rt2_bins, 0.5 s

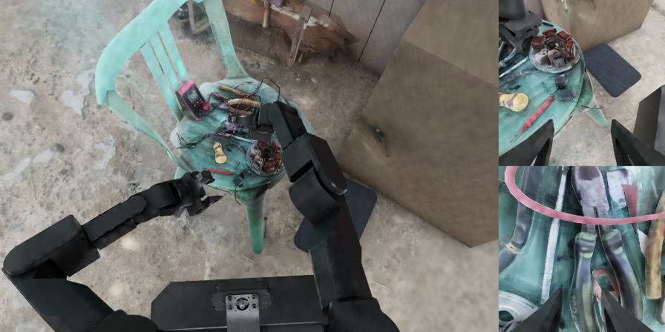R 628 -66 16, 21 19 -96, 97 -17 17, 35. L 402 64 130, 31 -73 -61, -92 -38 -1, 52. Camera 63 -8 1180, 36 -2 -93, -5 -100 1

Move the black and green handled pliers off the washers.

0 128 128 128 128 128 128 168 128 128 128 128 128 128 123
